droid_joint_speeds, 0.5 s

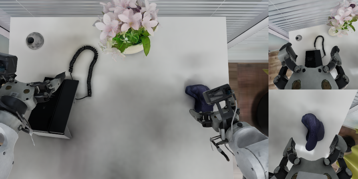R joints -99 -63 89 -118 -65 -7 63, 373 -253 51, 54 20 -82, 36 -93 0, 120. L joints 87 -58 -81 -127 62 15 -57, 456 236 213, 81 -14 -57, -18 -98 -1, 120. Camera 363 4 700, 8 -2 -100, 1 -100 2

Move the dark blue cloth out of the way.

[0.02, 0.01, -0.03, 0.07, 0.00, 0.00, -0.05, 0.45, 0.00, 0.00, 0.00, 0.00, 0.00, 0.00, 0.00, 0.00]
